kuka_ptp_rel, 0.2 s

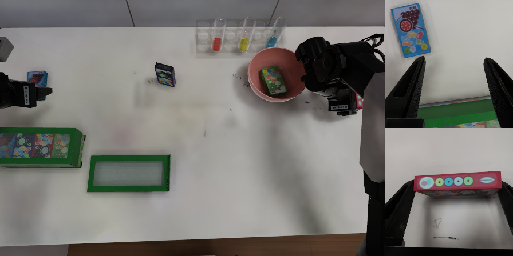R joints 8 145 -118 62 -52 110, 453 -403 36, 10 -78 -62, -96 8 -25, 86. L joints 9 114 -84 26 -10 15, 452 372 103, 53 -10 -84, -16 -99 1, 65. Camera 183 14 622, 30 -1 -95, -2 -100 0

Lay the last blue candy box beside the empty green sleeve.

R: GRIP(81.0)
L: PTP_REL {A1 1.34, A2 5.07, A3 -7.40, A4 2.24, A5 3.16, A6 -4.47}
L: GRIP(62.2)
